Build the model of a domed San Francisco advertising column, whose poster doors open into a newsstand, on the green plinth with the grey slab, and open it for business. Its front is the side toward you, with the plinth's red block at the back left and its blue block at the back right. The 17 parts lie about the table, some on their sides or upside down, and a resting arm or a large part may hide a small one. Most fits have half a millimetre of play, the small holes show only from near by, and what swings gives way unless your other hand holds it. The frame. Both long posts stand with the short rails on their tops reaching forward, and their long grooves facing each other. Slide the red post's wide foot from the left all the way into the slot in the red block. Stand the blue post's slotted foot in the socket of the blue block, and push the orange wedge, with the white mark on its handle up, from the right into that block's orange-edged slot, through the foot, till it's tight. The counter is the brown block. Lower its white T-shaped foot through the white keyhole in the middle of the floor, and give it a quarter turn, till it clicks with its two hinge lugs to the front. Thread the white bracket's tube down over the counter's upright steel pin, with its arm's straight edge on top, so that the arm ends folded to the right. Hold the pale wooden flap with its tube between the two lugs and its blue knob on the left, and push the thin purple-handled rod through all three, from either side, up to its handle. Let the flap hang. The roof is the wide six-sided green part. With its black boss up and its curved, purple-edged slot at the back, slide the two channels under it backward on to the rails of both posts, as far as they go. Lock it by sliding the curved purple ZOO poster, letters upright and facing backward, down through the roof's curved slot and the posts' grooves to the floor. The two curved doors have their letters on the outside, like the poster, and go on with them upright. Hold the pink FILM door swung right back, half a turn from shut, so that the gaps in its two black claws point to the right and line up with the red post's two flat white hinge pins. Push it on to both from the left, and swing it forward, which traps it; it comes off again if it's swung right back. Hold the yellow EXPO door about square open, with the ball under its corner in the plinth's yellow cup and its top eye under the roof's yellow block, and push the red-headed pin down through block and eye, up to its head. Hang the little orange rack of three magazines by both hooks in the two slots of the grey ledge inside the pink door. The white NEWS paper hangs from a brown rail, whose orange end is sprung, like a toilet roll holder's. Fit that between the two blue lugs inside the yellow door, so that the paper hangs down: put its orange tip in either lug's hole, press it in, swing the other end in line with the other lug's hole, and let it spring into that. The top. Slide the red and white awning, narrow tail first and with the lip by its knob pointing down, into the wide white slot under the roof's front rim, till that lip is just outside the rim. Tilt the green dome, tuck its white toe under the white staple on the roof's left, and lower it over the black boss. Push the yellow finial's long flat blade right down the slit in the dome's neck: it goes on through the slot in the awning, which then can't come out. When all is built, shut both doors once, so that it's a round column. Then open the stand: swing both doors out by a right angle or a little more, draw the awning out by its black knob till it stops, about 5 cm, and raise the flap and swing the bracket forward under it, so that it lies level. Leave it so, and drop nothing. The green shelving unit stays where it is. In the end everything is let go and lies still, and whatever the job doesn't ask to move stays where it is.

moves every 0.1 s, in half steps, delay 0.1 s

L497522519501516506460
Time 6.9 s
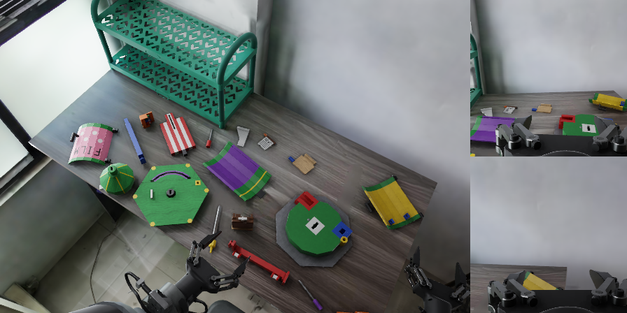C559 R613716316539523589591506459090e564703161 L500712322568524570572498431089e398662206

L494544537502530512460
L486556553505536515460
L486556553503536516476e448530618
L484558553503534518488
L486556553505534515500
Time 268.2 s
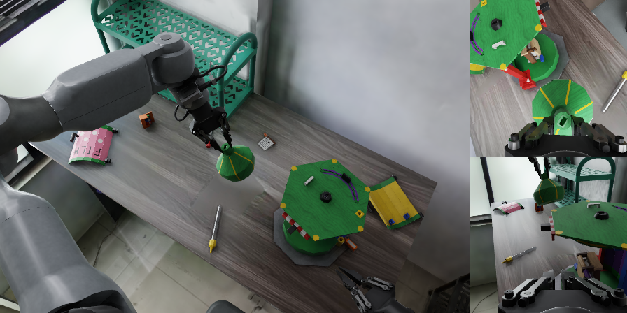C559 R556717305443537573579503561012e633633186 L499703376538590478412528461024e404620328

L547486488499508494490
L542484487499508496490
L552478482499512494490
L569468475501516494490
L544480485501508496490
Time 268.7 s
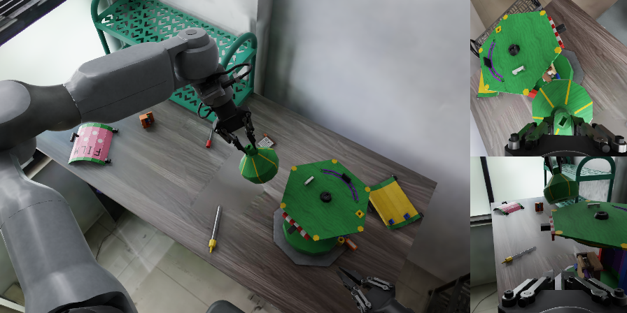C559 R556717305443537573579503561012e633633186 L512698372539588474410532471024e412618333

L544478485499508496490
L554472481499512496490
L567462475501516494490
L542474485501510496490
L540474485501508496490e524482508
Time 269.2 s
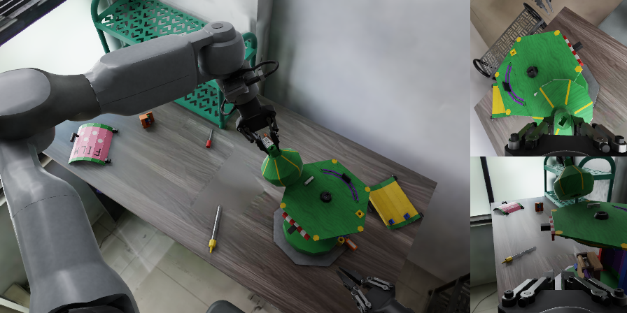C559 R556717305443537573579503561012e633633186 L523692368540587471409535479024e418615336

L551470480501512496490
L565460473501516496490
L540476483502510498490
L549462478504514497490
L569446465506522499490
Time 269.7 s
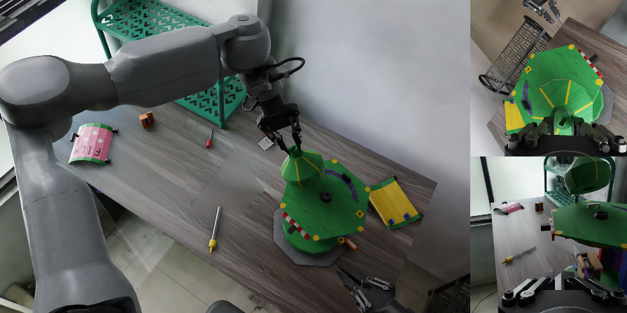C559 R556717305443537573579503561012e633633186 L535685363538587469407536490024e429610339

L589426449510530498490
L579426451512530502490
L562460458515528508490
L554490461518528511490
L526532473518522513490
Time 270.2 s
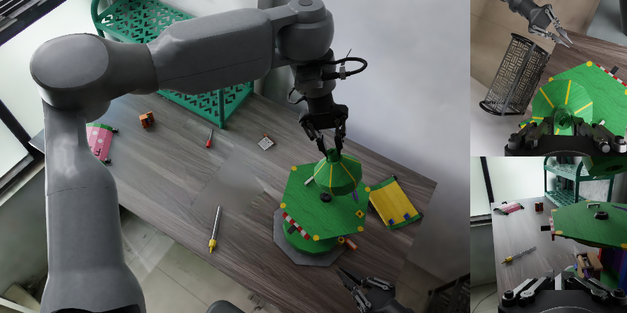C559 R556717305443537573579503561012e633633186 L553673352525592471407531519024e444602342

L510548486514516512490e540484500
L499552492510510513490e530488499
L501540492510508511490
L503522493507504505490
L499522496
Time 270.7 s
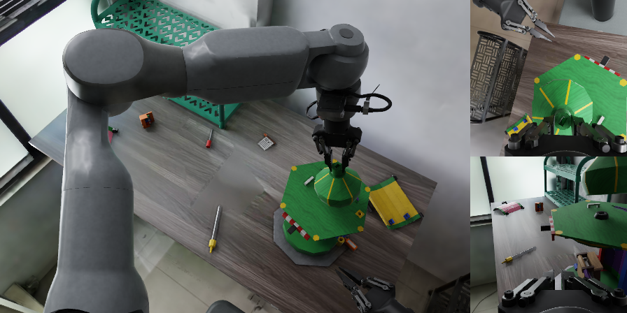C559 R556717305443537573579503561012e633633186 L554683350515597480407521530024e453600342

L496524499500502502490
L496524499
L496520499
L498518498500502502490
L496518499
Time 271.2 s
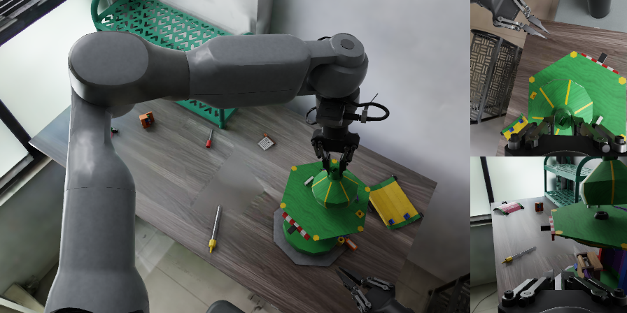C559 R556717305443537573579503561012e633633186 L554687351513597480407519531024e454601342

L498518498
L497512496
L497506496
L499504496
L500502498
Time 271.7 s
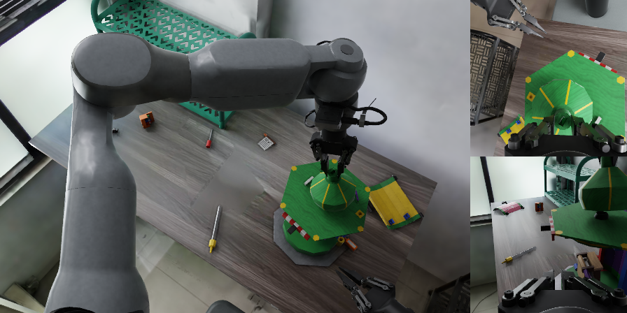C559 R556717305443537573579503561012e633633186 L553689350513597480407519532024e454602343

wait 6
L496508501502500502490
L492512503
L492514501505500503490
L494508503
hold
hold
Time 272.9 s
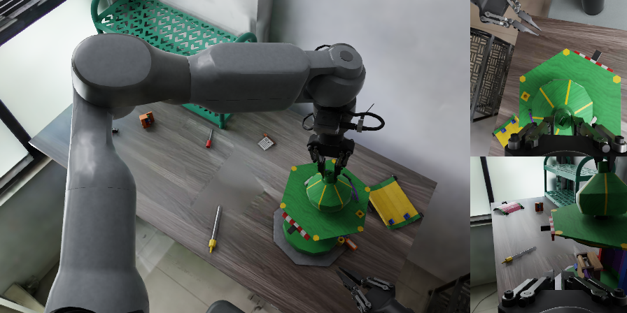C559 R556717305443537573579503561012e633633186 L552691351511598483407517532024e454602343

hold
hold
L502498500
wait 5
L501500504
L497502505505500503490
L499504504507500505490
L500504500509500507490
L501504496509500509490
L503506495509500509490
